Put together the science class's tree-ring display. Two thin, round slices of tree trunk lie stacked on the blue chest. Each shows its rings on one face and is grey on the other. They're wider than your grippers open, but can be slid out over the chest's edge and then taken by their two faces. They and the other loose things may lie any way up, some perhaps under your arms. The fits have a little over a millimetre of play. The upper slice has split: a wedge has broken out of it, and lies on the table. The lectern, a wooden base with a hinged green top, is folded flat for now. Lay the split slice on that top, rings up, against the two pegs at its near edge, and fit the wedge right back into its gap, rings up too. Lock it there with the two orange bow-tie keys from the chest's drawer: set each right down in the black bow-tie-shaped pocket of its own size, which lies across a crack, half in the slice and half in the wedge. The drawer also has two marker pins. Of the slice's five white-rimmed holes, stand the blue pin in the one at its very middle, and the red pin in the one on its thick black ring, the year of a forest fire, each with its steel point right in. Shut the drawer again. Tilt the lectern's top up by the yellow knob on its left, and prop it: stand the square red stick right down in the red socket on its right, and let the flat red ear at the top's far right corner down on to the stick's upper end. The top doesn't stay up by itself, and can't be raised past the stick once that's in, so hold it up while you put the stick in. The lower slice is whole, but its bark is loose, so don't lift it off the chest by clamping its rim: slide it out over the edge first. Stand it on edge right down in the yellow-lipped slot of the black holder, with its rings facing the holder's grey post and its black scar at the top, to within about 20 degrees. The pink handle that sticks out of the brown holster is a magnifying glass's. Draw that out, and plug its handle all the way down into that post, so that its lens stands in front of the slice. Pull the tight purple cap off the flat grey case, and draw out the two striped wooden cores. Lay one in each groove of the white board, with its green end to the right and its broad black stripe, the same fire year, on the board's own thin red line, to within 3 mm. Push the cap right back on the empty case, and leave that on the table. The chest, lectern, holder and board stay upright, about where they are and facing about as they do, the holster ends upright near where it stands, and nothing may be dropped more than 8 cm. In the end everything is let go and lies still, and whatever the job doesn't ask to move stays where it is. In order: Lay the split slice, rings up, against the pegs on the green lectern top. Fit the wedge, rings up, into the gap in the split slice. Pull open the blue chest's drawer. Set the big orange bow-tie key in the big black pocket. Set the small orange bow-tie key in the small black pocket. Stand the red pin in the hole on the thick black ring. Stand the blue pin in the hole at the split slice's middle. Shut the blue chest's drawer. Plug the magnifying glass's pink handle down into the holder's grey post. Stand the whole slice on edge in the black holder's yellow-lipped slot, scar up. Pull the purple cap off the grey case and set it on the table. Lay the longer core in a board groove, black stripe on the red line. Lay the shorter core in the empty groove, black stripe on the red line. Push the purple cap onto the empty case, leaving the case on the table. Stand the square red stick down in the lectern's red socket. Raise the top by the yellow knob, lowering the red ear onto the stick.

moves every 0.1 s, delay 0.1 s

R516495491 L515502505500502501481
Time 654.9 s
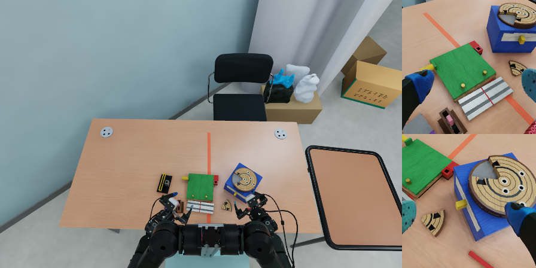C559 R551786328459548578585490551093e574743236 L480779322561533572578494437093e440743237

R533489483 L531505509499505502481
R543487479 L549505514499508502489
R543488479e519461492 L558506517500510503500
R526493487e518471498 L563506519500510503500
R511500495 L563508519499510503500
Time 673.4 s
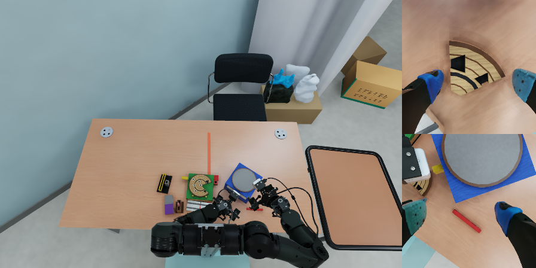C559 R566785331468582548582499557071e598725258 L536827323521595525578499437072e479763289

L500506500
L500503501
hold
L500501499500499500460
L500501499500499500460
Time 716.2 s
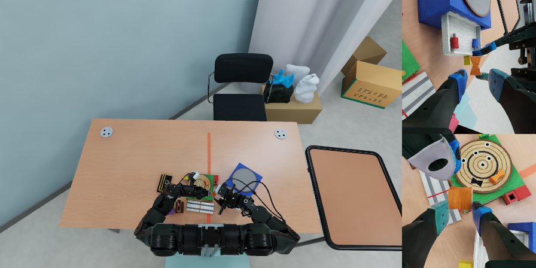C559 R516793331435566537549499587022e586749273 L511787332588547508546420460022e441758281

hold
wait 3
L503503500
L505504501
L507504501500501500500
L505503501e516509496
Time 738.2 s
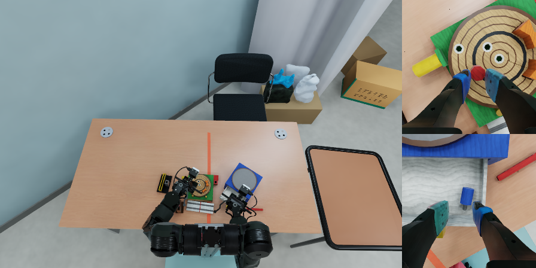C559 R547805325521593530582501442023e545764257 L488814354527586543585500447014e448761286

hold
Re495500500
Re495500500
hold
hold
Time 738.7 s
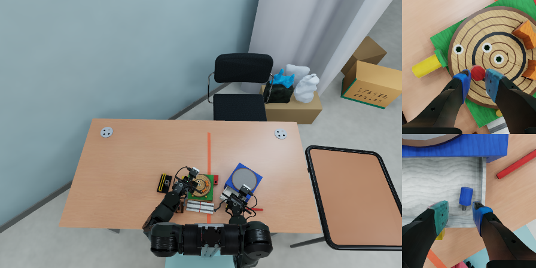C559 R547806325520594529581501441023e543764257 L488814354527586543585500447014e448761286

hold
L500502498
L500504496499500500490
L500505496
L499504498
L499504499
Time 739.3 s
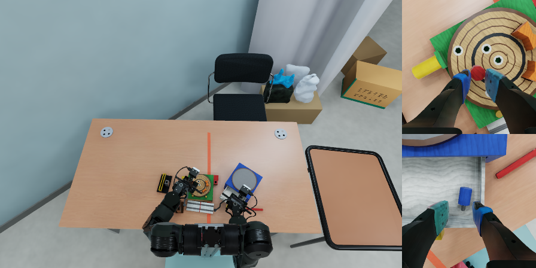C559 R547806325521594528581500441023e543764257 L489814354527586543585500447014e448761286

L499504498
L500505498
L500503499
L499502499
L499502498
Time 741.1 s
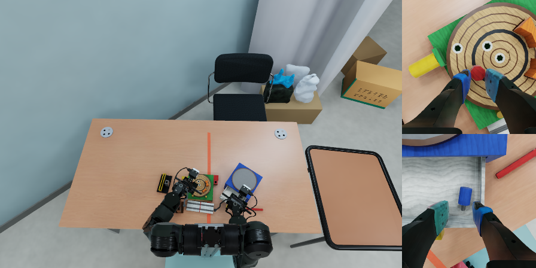C559 R547806325521594528581500441023e543764257 L488815354527586543585500447014e448761286

L499498500
L499498500
L499498500
hold
hold
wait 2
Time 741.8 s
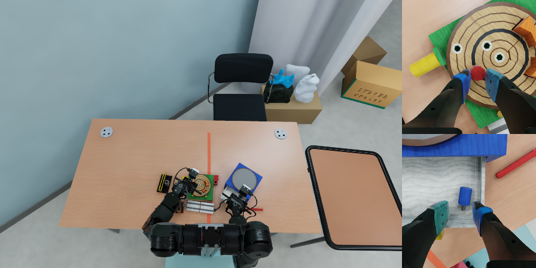C559 R547806325521594528581500441023e543764257 L488815354527586543585500447014e448761286

R501495499499499508495 L500505499500500500514
R501491497498499517495 L501509499500500500509
R506497499499500515500 L502507499500500500506
R507506501500500512500 L503502501
R503507500499500506500 L502482500
R505503500 L499466499501499499500
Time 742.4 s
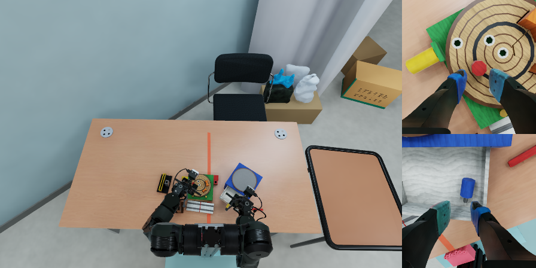C559 R547807323497597525580517442019e545764257 L487817352526587541585500447023e448761285

L501471503503499498500
L501487505503500499500
L501497503
L501498503
L501498503
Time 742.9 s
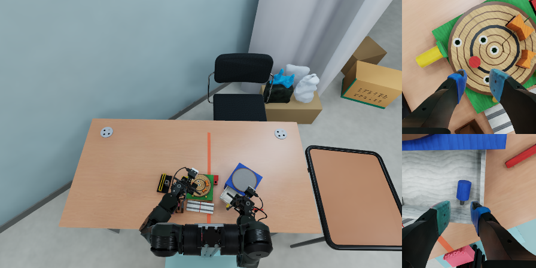C559 R547807323497597524579517441019e546764257 L487810351527587542585500447023e446760284

L501497503
L501498503
L501499502
hold
R499504500
R499508500
R498509500500500501500
R498508500
R498506499
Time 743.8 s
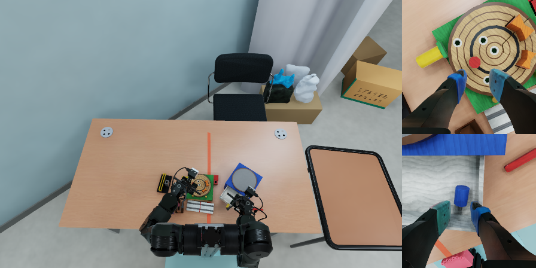C559 R548809324499597525580516442019e546764257 L487810351527587542585500447023e446760284

R498506499e504500498
R498507500e505500499
R500506500
R500503499
hold
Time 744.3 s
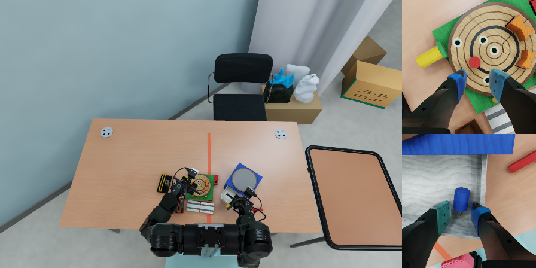C559 R547812324498597525579517442019e547764257 L487810351527587542585500447023e446760284

hold
hold
R500501500501500500481
R501501500500500499481
R501501499499500500486
R500500499500500500486
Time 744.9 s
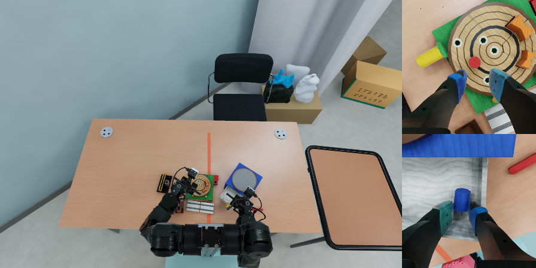C559 R547812324498597526579517442015e547764257 L487810351527587542585500447023e446760285

R501501499500500500486
R501500500
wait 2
R499485501501499499490 L505487500497504498500
R498470503502499499490 L510474501495508496500
R488473517512490499490 L518456504492513493500
R477484527521481499490 L521448502489516492500
R471492528523477498490 L523454503488519490500
R473496526522477497490 L525465501486521489500
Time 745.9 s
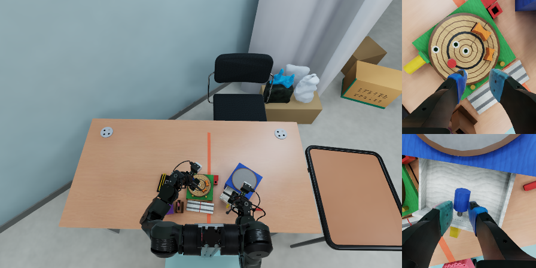C559 R542803331494590543589524461015e549764257 L495794349543588519571480433023e446757293

R473496526522477497490e519499501 L520487501489515494500e508483530
R473496527522477497490e523499506 L518503501493509497500e506486521
R473496523522476496490 L509507499496505500500
R473494520523477497490 L502505499
R474496513523477497490 L501500499
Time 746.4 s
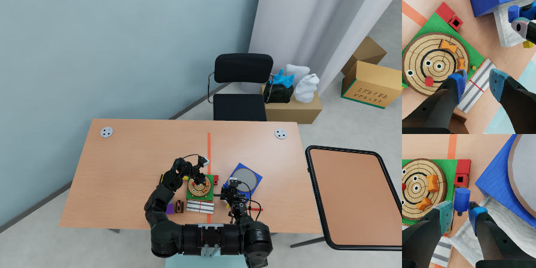C559 R528800345474567570596525511015e555764257 L503789350552585497555464425023e450751305

R473496509522477496490 Le491491505
R474497504522477496490 Le489489506
R473496503523477496490 L496501501
R474497501522477496490
R473496501522477496490
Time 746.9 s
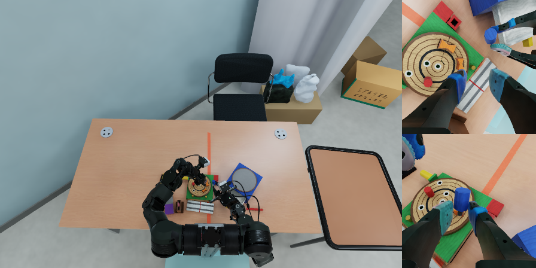C559 R514797348446537576583506556015e561763261 L504789349552585497554464424023e448749306

R479497502519481496490
R482498502515484497490 Le493492504
R490499502508491499490 Le494492504
R497500501503497499490 L498500501
hold
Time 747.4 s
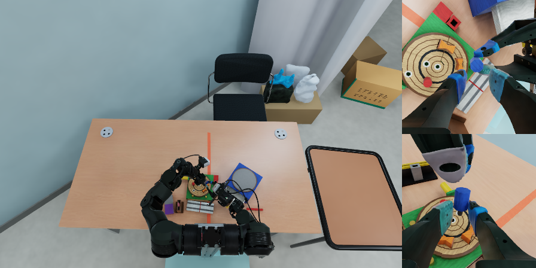C559 R506796349429521567566486574015e563763270 L504789349552585496554464424023e446747307

hold
hold
hold
hold
hold
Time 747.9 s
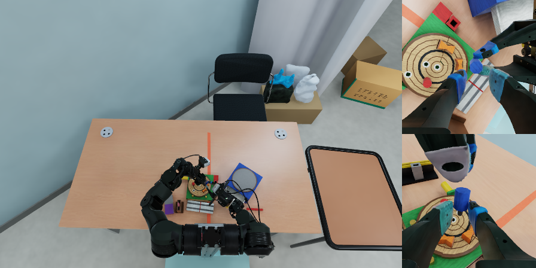C559 R505796348428521566565485575014e563763270 L504789349552585496554464424023e446747307

hold
L502505499
L503508499
L503510499
L504509499
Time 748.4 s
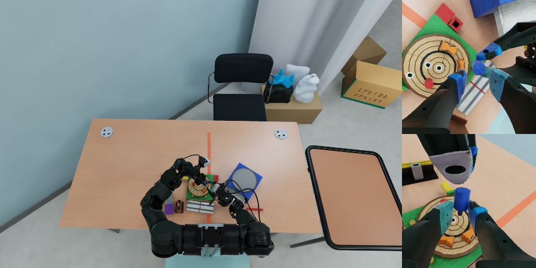C559 R505796348428521566565485575014e564763270 L504790350552585498555465424023e446747307

L504508498
L504508497
L505508498
L504507497
L502505497
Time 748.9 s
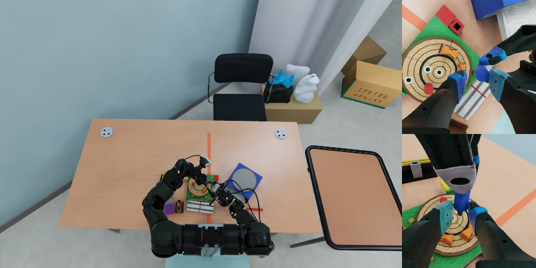C559 R506797348429522567565485575014e564763270 L505793350553585498555465424023e448748307

R499498500 L501504497
R499498500 L501503497499501501478
L501503497499501501478
R499498501 L500504498500501501491
R499498501 L499503498
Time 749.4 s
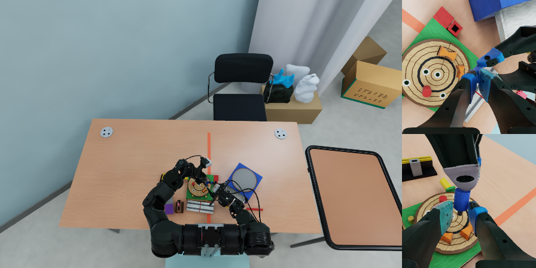C559 R506797348429522566565484575014e564763270 L506793350553585498554464424000e448748307

R499498501 L499503498
R499498501 L499502498
R499498501 L499502498
R499498501 L499502499
R499498501 L500501499
R499497501
R499498501
R499498501
R499498501
R499498501
R499498501
R499498500
R499498500
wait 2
L500500499500500500522
L500500499500500500522
R500498501 L501500498499500499515
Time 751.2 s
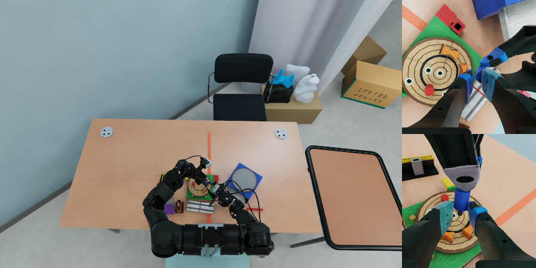C559 R506798348428523566564485575014e564763270 L505794351551586499555466424013e448748307

R501498502 L505498497
R501498502 L505498497
R501498502 L505498497
R501499502 L505498496
R501499502 L499489498
L493479500500500497500
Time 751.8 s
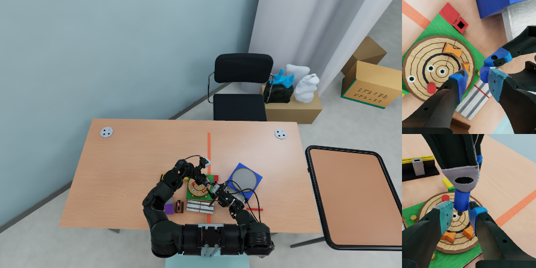C559 R505797348428522566564485575014e564763270 L504794351551586499556466424021e448748307

R502501501 L494483501
R503507499 L498491503
R503514494496499496490 L501493505
R503514493496499497490 L502493506502499498500
R502510495497499498490 L502493506502499498500
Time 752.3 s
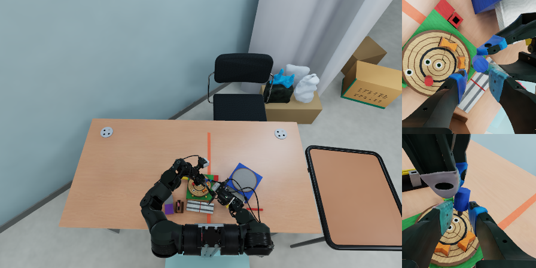C559 R505793350428517567565484574014e563763270 L503791349552586497554464424022e446747307

R501508496497499498490 L502493506502499498500
R501505498 L502494504
R501502498 L501496503
L501498502
L500498502
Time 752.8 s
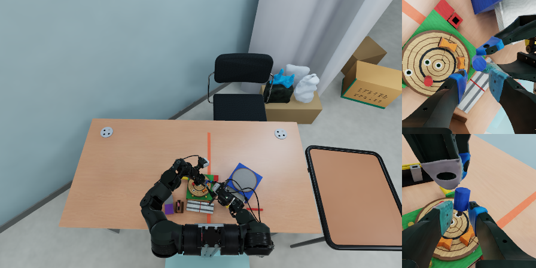C559 R505795349428520566565485575014e564763270 L503791349552585497554464424022e446747307

hold
hold
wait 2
L503503501500499501500
L506505502500497501500
L507505502500497501500
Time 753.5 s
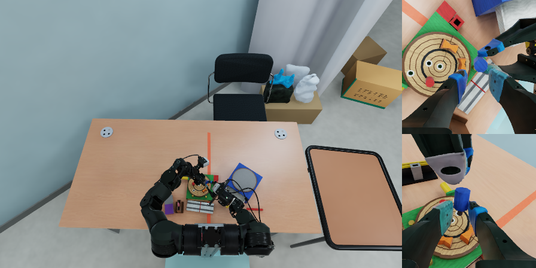C559 R506796349428521566565485575014e564763270 L503790350552585498556465425022e446747307

L505504500
L504506498
L504508497
L504509496498501501500
L503507497
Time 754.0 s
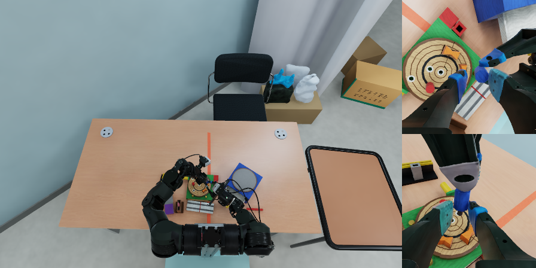C559 R506796349428521566565485575014e564763270 L505791351552585501558465426022e448748307

L502504497
L501502498e498497501
L501502498500500500479
L500503497500500501479
L498503499500500501488
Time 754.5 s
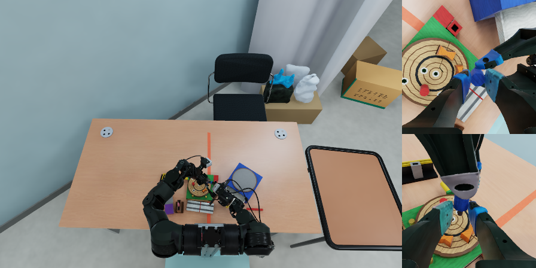C559 R506796349428521566564485575014e564763270 L507793350552585498557464426014e448748308

L498502501500500501488
L499501500500500501488
L499502500
L499502500
hold
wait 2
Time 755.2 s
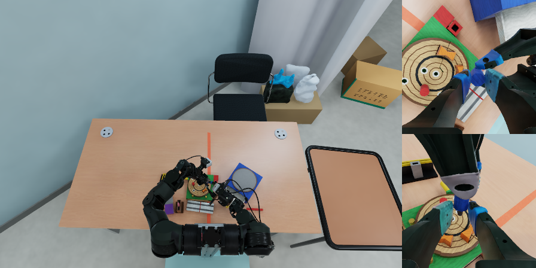C559 R506796349428522566564485575014e564763270 L507793350552585499557464426014e448748308

R500499501501500501514
R500499501501500501509
R500500500500500500506
R501502500 L503497499
R512499489498502499500 L503497499
R523495478497502499500 L502498499
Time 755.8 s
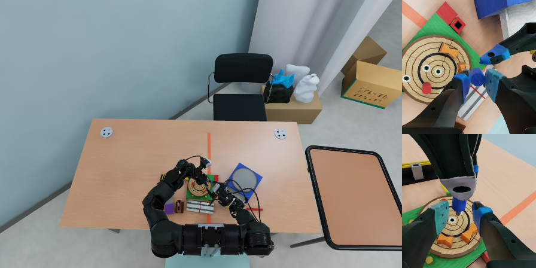C559 R506795348428520566565485575023e565762268 L506794350551586499558465426014e448748307

R530504463486507494477 L495510502505498505490
R529513454478511490477 L488521505510496510490
R526520448477510490490 L484534505514495515490
R527529449478510489500 L483542504516494519490
R529534464483508490500 L490539500510497513490
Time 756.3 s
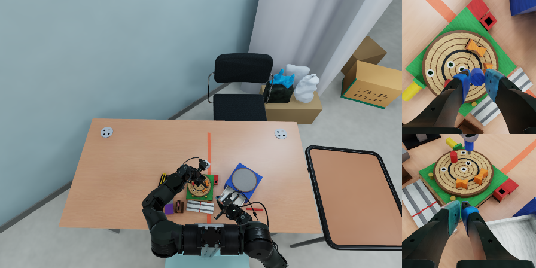C559 R520802328442549565574497568000e572756252 L500803354534592518568489427014e447749306

R527535476487506492500 L497533498504499506490
R530522507493503495500 L498519499
R530508528497501498500 L498507498
R531499541
R529499538
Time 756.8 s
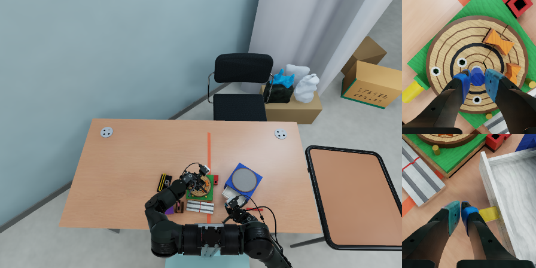C559 R532812327450563559577501564000e575754252 L497814354525594525570500428014e449752304

R522501527
R517501520
R510501510
R506501504
R498495492
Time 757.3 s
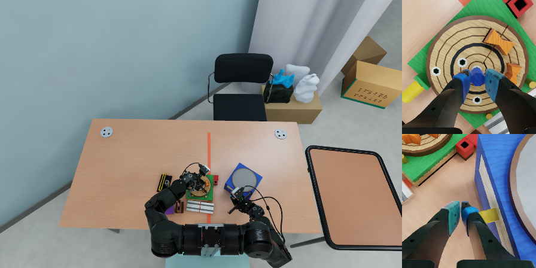C559 R539812336450563559577501564000e577755259 L497814354525594525570500429014e449752304

R491489482
R491492484
R496497493
hold
R502500501
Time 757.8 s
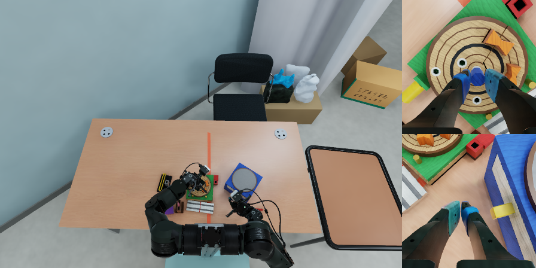C559 R536809332451563560578501563000e577754255 L497814354525594525570500429014e449752304

R503500501
R502501501
R502501501
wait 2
L499503499501500499490
L499505498502500498490
L498506497
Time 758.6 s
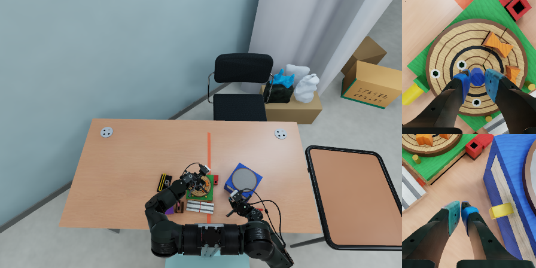C559 R536809332451563560578500563000e577754255 L498814354526593526570500428014e449752303

L498505498
L499506498
L497507498
L497507497
L497507497
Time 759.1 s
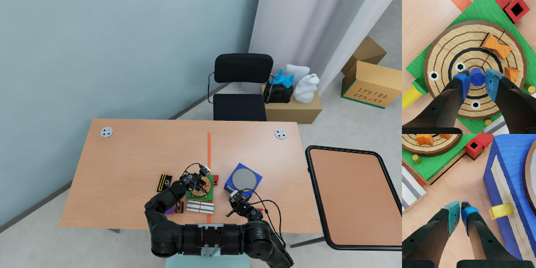C559 R536809332451563560578500563000e577754255 L499814355528592527570500428014e449752303

L497507497
L496507497
L496506496
L496507496
L496507496
L496507496
L496507496
L496506496
L496507496
L496507496
L496507496
L495501497
L495495497499499501490
L497493499
L498493503
L499498502
L499503499
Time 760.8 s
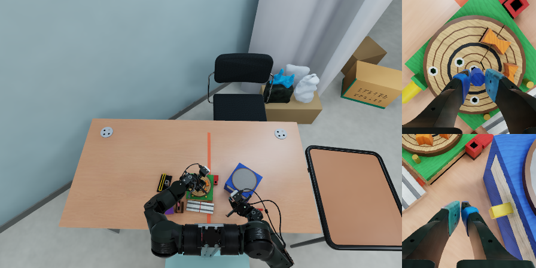C559 R536809332451564560578500563000e577754255 L498814353526593526570500428014e448752303

L500506498
L499505498500501500490
L499503499
hold
hold
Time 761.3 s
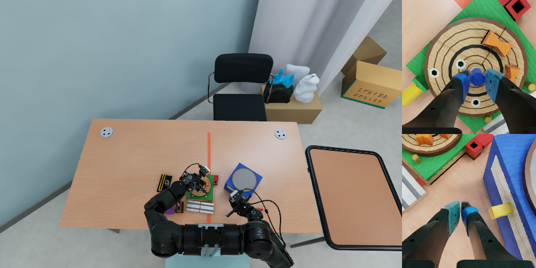C559 R536809332451564560578500563000e577754255 L498814354527592527570501429014e448752302

hold
hold
L498501500501500499490
L498502500503500497490
L498503499
L498504497
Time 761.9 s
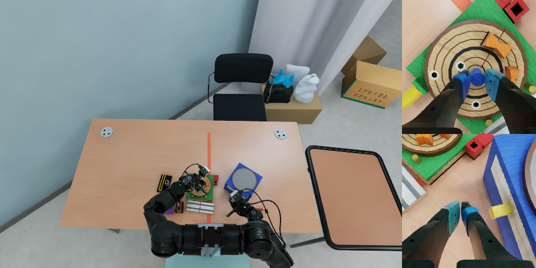C559 R536809332451564560578500563000e577754255 L498814354530591529570501428014e448753302

L499505498
L498507498
L497507497
L496507497
L496507496
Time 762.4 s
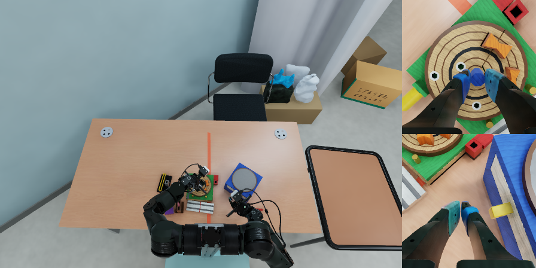C559 R536809332451564560578500563000e577754255 L499814355531590530569501428014e448753301

L496507496
L497506496
L496507496
L496507496
L496506496
L496506496
L496507496
L496507496
L496507496
L496506496
L495506495498499502490
L493505494498499502490
L493505494
L494506494
L494506494
L494506495
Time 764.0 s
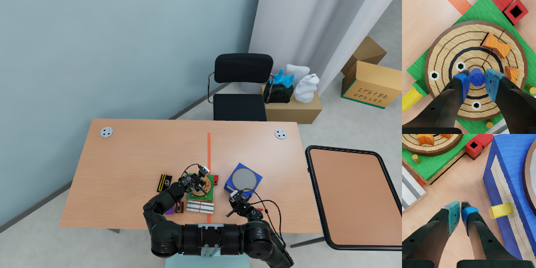C559 R536809332451564560578500563000e577754255 L499814355531590531569501428014e447753301

L494506495498499501490
L494506495498499502490
L494506495498499502490
L495505495498499502490
L495505495498499502490
L495505495
L495505495
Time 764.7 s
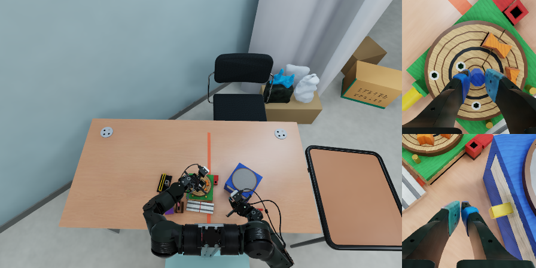C559 R536809332451564560578500563000e577754255 L498814355531590531570501428014e447753301

L495505495
L495505495
L495505495
L495505495
L494504494497500502490
L494503493497500501490
L495503495
L498501498
L498501498
L498501498
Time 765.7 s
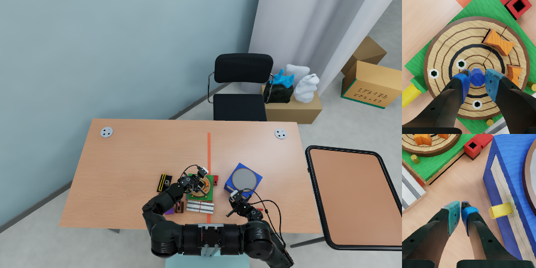C559 R536809332451564560578500563000e577754255 L497815353530590530570500429014e447753300

L498501498
L498501499
hold
hold
L500500499
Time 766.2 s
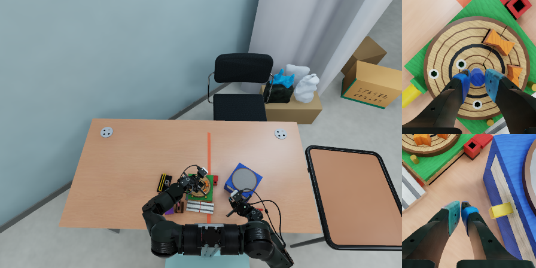C559 R536809332451564560578500563000e577754255 L497815353530591530570500429014e446753300

L502500499
L502500499
L503500500
L503500500
L503500500
L503500500
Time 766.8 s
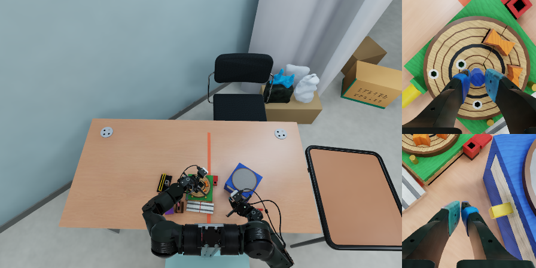C559 R536809332451564560578500563000e577754255 L497816353530591529570500429014e446753300

L503500500
L503500500
L502500500
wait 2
L501493502501500499490
L500487504
L502488507
L502490512
L504491512503499499490
L503495509503500499490
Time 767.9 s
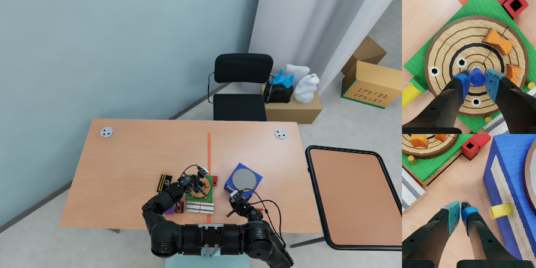C559 R536809332451564560578500563000e577754255 L497815352529592527570499428014e446753301

L503498506
L503500505
L503498507503500499490
L503496507
L503495507503500499490
